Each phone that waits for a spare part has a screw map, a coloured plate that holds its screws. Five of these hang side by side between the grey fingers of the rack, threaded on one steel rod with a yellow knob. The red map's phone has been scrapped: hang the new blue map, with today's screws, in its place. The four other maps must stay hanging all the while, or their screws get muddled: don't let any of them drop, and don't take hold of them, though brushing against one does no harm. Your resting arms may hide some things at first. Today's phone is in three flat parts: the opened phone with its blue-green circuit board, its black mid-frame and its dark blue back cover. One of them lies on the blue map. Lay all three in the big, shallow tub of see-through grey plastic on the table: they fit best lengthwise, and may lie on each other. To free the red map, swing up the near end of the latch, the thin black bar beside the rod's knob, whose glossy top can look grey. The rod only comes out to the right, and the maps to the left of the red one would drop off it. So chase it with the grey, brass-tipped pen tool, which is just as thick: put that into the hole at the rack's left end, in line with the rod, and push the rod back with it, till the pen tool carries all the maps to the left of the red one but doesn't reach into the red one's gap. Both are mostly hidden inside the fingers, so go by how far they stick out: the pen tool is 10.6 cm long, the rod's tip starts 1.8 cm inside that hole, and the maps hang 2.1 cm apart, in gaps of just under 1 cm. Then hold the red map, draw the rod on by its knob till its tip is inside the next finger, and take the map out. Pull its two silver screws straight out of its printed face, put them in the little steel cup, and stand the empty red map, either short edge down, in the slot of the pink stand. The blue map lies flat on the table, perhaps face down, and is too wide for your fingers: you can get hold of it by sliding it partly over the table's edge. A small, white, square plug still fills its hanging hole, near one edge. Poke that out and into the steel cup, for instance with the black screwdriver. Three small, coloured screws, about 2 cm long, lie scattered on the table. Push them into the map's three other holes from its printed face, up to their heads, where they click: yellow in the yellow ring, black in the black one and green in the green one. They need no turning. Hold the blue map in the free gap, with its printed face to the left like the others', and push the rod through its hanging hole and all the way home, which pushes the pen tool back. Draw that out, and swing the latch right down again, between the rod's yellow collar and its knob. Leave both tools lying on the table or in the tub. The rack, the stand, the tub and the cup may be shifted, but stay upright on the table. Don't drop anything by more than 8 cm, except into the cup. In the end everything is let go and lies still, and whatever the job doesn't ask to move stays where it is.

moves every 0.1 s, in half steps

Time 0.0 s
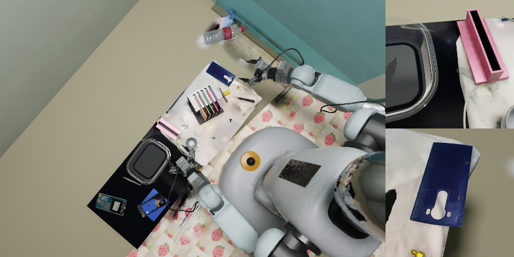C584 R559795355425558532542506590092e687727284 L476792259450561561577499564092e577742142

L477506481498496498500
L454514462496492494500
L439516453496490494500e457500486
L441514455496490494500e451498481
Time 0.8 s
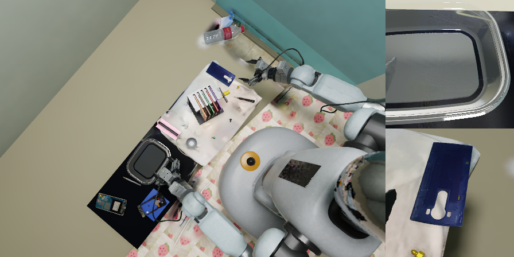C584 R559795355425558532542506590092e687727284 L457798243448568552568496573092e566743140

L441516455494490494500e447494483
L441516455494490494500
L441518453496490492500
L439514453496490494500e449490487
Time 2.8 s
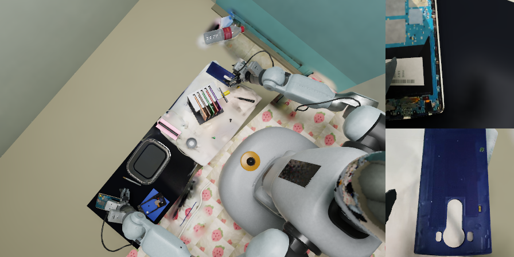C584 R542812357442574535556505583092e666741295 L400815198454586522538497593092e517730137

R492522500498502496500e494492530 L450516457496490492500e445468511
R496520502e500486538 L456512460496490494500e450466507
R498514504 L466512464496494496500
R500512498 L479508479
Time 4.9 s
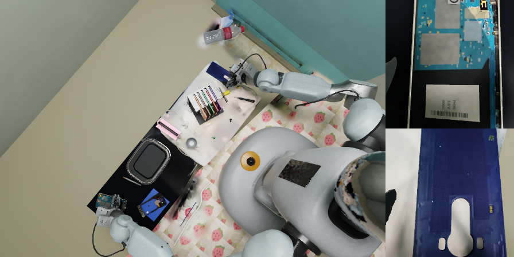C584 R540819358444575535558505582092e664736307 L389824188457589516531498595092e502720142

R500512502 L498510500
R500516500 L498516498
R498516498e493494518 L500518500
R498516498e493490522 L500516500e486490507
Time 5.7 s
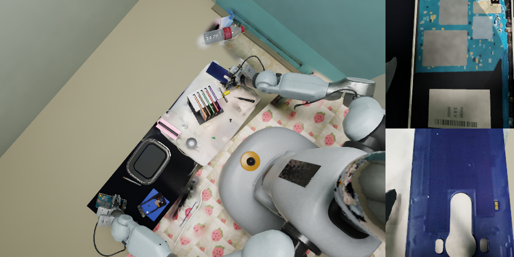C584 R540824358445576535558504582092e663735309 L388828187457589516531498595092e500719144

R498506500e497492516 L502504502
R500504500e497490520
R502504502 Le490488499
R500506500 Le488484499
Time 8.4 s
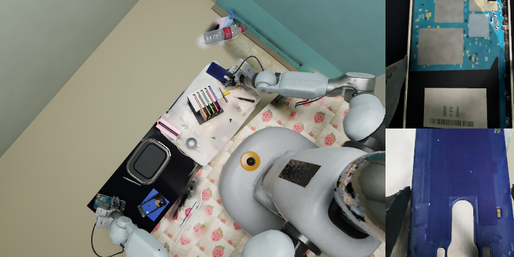C584 R539824358444575535558505582074e662733313 L390822189458589518536498593077e498713139

L541468546500536498490
L543480548502540498490
L547488548502540496490e487460483
L542484542500538498490e485460487
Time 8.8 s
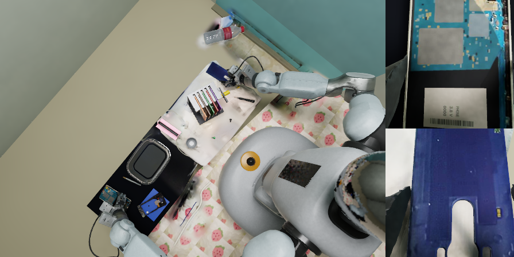C584 R539824358444575535558505582074e662733313 L399818198466589529560496580077e497706135

L539478546502540500490
L541482546502540498490
L538484542502538498490
L536484544502538500490
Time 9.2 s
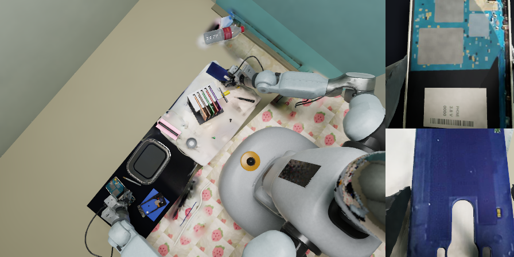C584 R539824358444575535558505582074e662733313 L408814207477589539580495560077e495702134

L536486542502538500490
L536486544502538498490
L534486540502538500490
L532488540502538500490
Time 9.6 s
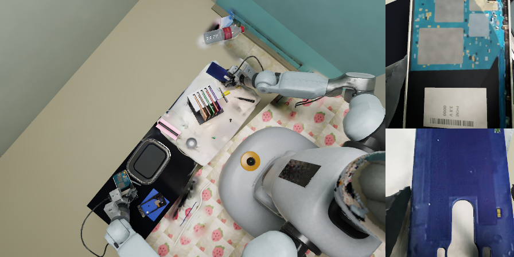C584 R539824358444575535558505582074e662733313 L416812214489589544593494535077e493700135

L534492542500538500490
L532492542502536502490
L534494542502536500490
L536498540500538500490
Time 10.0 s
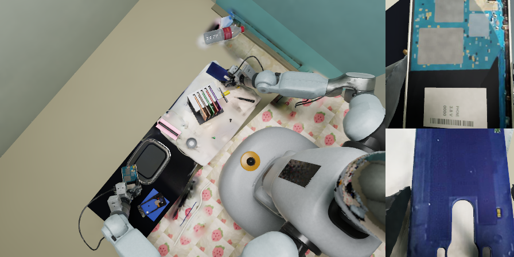C584 R539824358444575535558505582074e662733313 L424811222501589546599494509077e491701139

L534496544502538502490
L536498542502538502490
L538500542500538500490
L538500544500538502490
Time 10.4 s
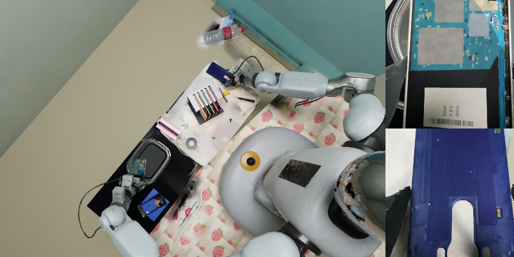C584 R539824358444575535558505582074e662733313 L432810230513589545598496481077e488702145

L536500544502538502490
L538502542500536502490
L522502527500520502490
L521500525500518500490
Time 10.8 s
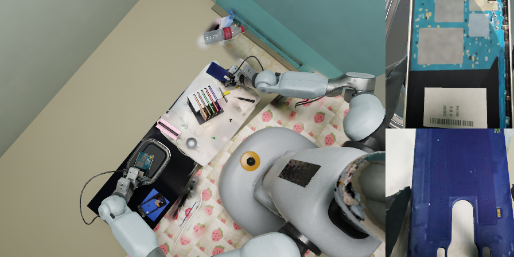C584 R539824358444575535558505582074e662733313 L438811236520589541592497461077e485704151

L525502523500524500490
L524500533502524500490
L513500517500514500490
L509504512500510502490
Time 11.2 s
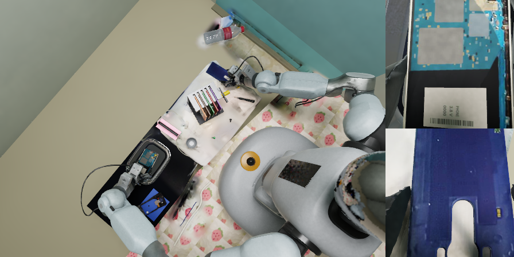C584 R539824358444575535558505582074e662733313 L442811240525589539586498449077e484705156

L511508509500510502490
L513510513500508500490
L511510511500508500490
L509510510500508500490
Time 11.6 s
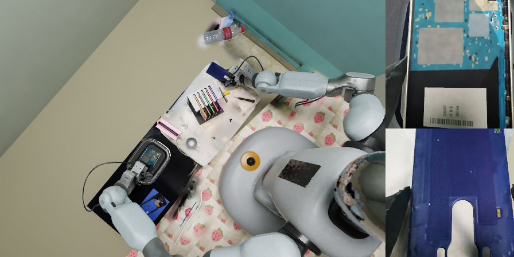C584 R539824358444575535558505582074e662733313 L444813242527589537583498444077e483706158

L509508510500508500490
L509506510500508500490
L504504506
hold
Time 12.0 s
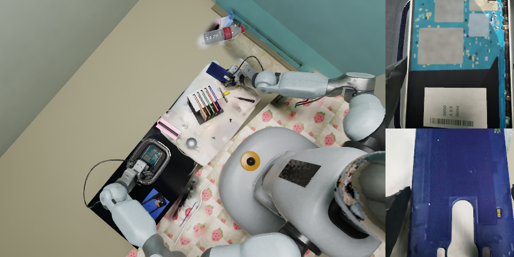C584 R539824358444575535558505582074e662733313 L445814243528589536581498441077e483707161

hold
hold
hold
L502518502
L502534502
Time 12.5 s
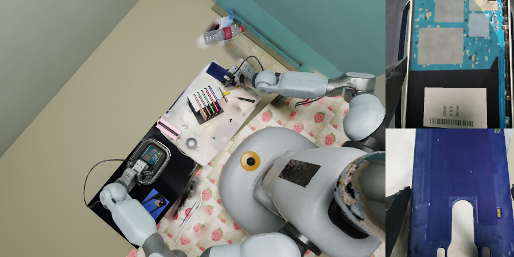C584 R539824358444575535558505582074e662733313 L445816244529589536580499440077e483707162

L502540498
L502534494
L500526494
L502522496
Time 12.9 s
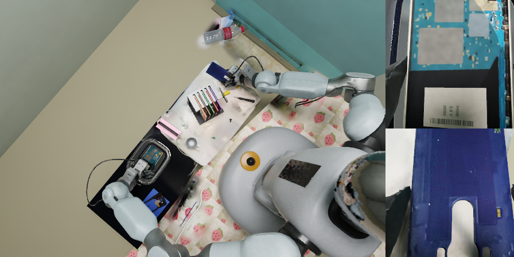C584 R539824358444575535558505582074e662733313 L445821243529589536580499440077e484710165

L502520496
L502520498
L502520498
L502520496
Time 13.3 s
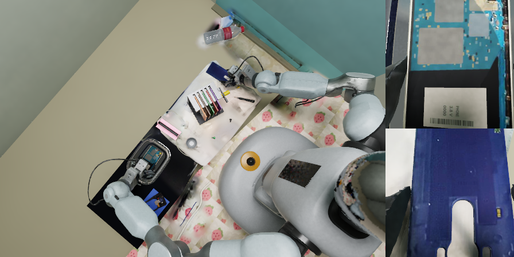C584 R539824358444575535558505582074e662733313 L445825244529589536580499440077e484712167

L502514496
L502508496500498500515
L502504498500498500515
L502502498500500500514
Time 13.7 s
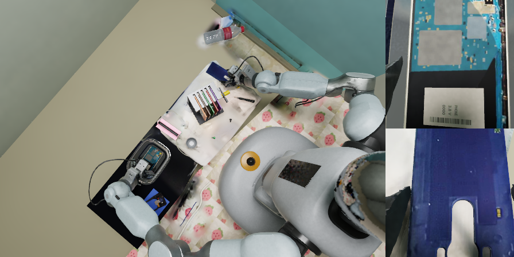C584 R539824358444575535558505582074e662733313 L445826243528589536580499441087e484712168

L502502498500500500507
hold
hold
hold
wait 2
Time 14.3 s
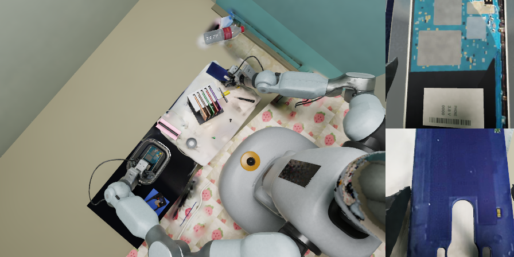C584 R539824358444575535558505582074e662733314 L446826243528589536580499441091e484712168

hold
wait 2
R502482500
R502464500
R494438502502494500490
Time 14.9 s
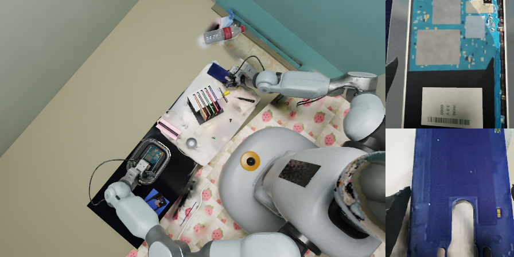C584 R540822356445576533557506582074e663731314 L446826243528589536580499441091e484712168

R482418507502490502490
R478408507500488504490
R480432509500492504490e508460538
R480434509502492504490e504454544
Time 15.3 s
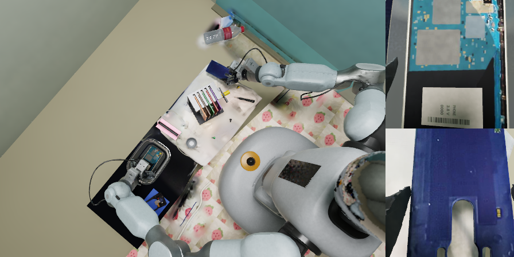C584 R538809356442577528552508585074e666724320 L446826243528589536580499441091e484712168

R482428503500488502490
R476412501498484502490
R480434507500490504490
R480434507502490504490e500450538
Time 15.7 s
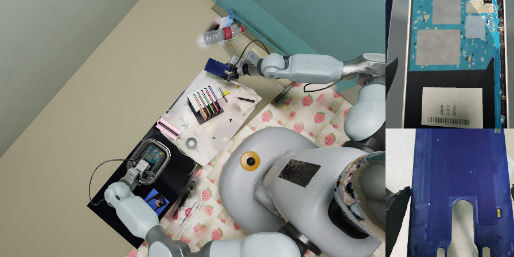C584 R536798355440578520544511589074e667717327 L446826243528589536580499441091e484712168

R482430495500486502490e501438546
R476410501500482504490
R482438499500488504490
R487448485502488502490
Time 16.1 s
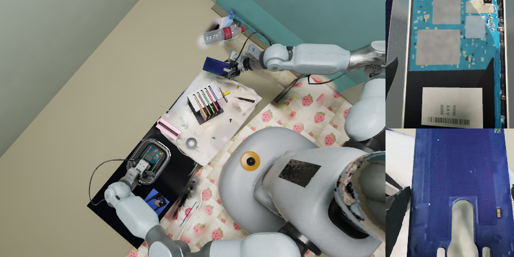C584 R534786353438578513535513593074e667707333 L446826243528589536580499441091e484712168

R488446461500484502490e501450526
R481432453500482504490e502440530
R489454475502488502490
R492472460502488504490
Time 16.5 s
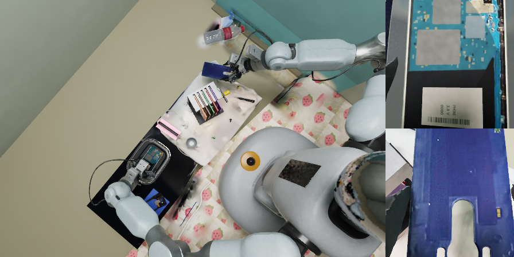C584 R533778345437577506526514595074e667700337 L446826243528589536580499441091e484712168

R497480442502486504490
R496478426500484504490e505472510
R495482452502490502490e499474512
R496484456504490502490
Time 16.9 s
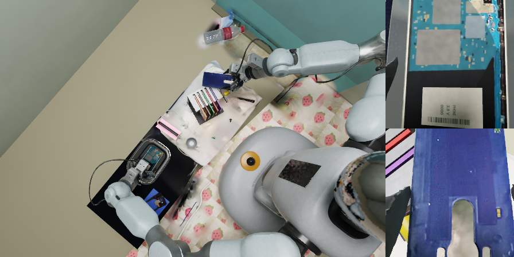C584 R533776334436577500518515597074e668696338 L446826243528589536580499441091e484712168

R497484440502488504490
R498482424500486504490
R497486450502492504490
R497486452502490504490e496486508 L500478500
